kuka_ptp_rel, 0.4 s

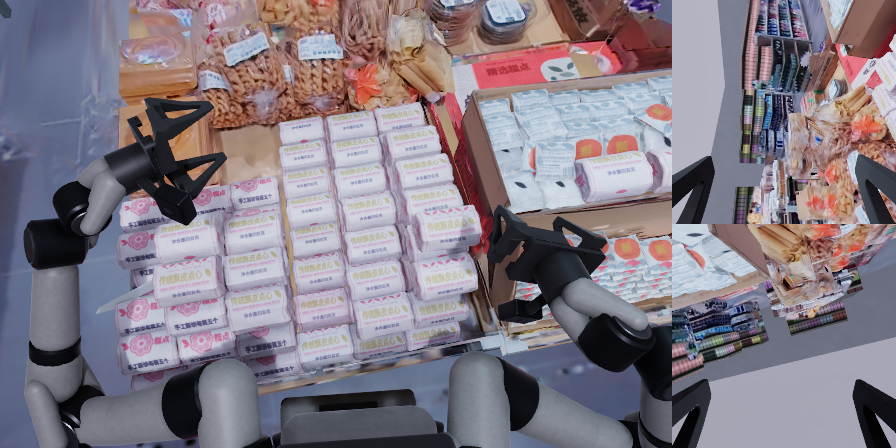R joints 19 67 114 -141 24 -49 -90, 278 -254 512, 92 0 -39, 13 95 29, 89. L joints -10 63 42 -130 34 -19 -60, 415 171 568, 50 -86 -13, -20 3 -98, 89. Camera 13 20 1103, 43 -1 -90, -7 -100 -2

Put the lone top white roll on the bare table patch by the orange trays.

R: GRIP(89.4)
L: PTP_REL {A1 -11.88, A2 -3.47, A3 -22.45, A4 1.72, A5 2.85, A6 7.50, A7 5.94}
